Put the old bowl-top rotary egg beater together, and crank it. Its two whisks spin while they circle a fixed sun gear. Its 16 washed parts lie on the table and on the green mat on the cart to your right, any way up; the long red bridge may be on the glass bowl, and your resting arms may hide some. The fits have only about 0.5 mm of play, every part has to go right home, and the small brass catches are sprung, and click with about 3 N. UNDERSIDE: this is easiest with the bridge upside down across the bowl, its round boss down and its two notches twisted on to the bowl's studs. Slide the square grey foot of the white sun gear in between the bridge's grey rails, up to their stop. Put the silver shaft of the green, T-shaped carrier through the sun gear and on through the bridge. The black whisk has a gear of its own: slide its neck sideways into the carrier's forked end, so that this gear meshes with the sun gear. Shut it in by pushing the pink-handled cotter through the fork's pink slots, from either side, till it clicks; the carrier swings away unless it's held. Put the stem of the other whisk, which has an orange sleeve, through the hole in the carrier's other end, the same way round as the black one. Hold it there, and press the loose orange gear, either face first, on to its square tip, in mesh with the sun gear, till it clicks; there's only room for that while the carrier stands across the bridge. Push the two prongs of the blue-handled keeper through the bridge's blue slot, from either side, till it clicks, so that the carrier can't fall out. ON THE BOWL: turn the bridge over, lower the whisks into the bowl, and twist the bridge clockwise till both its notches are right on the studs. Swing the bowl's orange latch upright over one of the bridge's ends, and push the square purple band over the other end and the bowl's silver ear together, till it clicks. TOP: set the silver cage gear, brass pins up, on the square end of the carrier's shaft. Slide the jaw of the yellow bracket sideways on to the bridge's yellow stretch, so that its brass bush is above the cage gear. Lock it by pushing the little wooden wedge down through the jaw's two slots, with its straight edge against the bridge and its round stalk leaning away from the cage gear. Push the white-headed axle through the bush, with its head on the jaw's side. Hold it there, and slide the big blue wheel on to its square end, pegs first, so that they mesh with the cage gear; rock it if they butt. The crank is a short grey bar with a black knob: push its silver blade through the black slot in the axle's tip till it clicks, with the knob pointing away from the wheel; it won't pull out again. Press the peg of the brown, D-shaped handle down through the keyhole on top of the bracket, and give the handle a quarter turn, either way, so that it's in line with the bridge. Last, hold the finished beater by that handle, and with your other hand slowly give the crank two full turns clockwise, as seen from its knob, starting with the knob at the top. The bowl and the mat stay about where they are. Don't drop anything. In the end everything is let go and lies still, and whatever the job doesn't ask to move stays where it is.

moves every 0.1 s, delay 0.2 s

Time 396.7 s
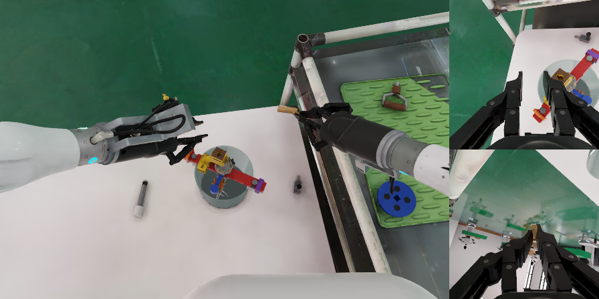C567 R539684349452562562435522427005e609596239 L486680337560566544533530410025e407574254

R471497497501492496496
R473499496501492496496e490500510
R469500495501490495496e488500512
R460499494502488495496
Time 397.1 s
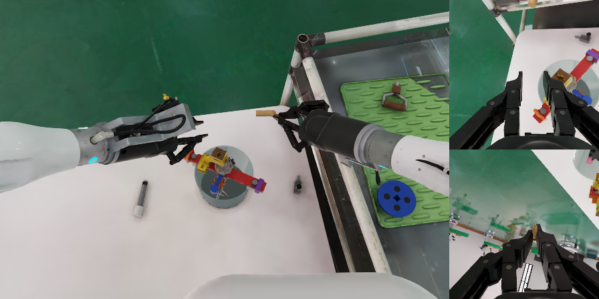C567 R527683347449565557446527420005e604593245 L486680338560566544533530410025e407574254

R471499495501492497496
R474497496502493497496
R474498496502492496496
R471499495502492496496
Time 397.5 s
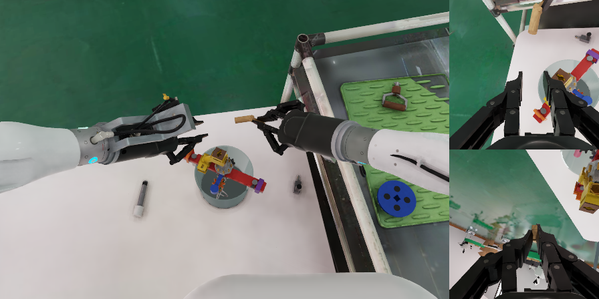C567 R516683344446566551458531415005e599593249 L486680338560566544533530410025e407574254

R477499496501493496496
R487499498501496498496
R489499498501497499496
R489499498501497499496
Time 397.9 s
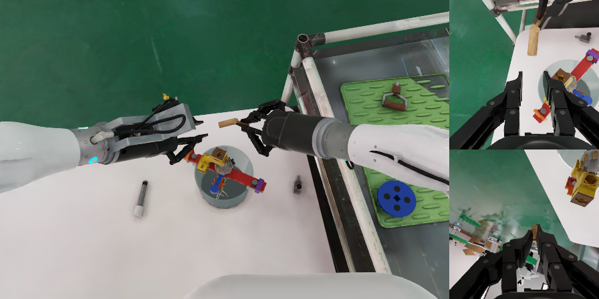C567 R507683343444568547468535412005e594591253 L486680338560566544533530410025e407574254

R488499498501496498496
R489499498501497498496
R490498499501497499496
R491499499501497499496
